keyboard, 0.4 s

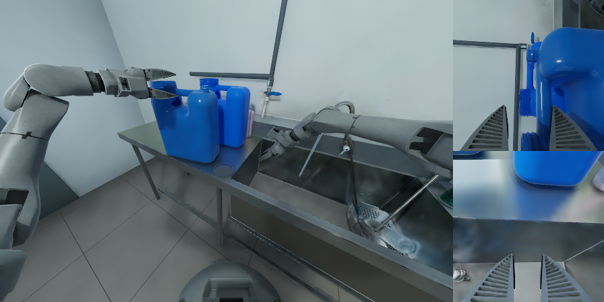R 228 464 648, -41 81 42, 55 -15 82, 43. L -232 63 621, 63 10 77, -4 99 -10, 71. Base. Camera 806, 0 55 84, 100 -1 0

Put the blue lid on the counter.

R> d45 f164 s79 k9 e5 l4
